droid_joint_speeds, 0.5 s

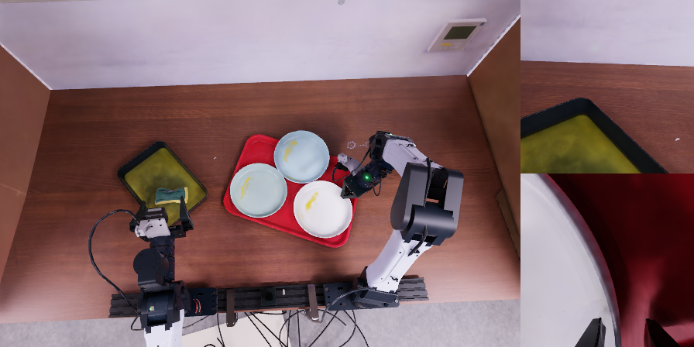R joints -13 117 72 -61 -18 -46, 299 -259 25, -19 35 -92, 48 -78 -40, 18. L joints 5 1 0 -5 0 0, 245 272 183, 99 10 -10, 10 -100 -1, 96. Camera 29 26 908, 37 -1 -93, -4 -100 0

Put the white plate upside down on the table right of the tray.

[0.01, -0.01, -0.03, 0.03, -0.01, 0.03, 0.92, 0.00, 0.00, 0.00, 0.00, 0.00, 0.00, 0.00]
